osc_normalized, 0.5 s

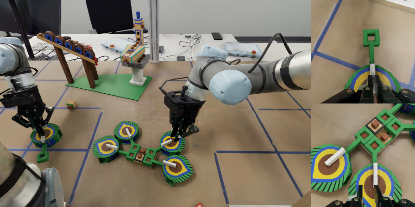R 323 -93 81, -21 29 -93, 86 51 -3, 20. L 332 393 86, -38 -14 -91, -35 94 0, 7. Camera -67 -31 587, 74 2 -67, 2 -100 -1

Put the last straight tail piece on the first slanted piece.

[0.001, -0.004, 0.002, 0.000, -0.005, 0.002, 0.53, 0.000, 0.000, 0.000, 0.000, 0.000, 0.000, 1.00]
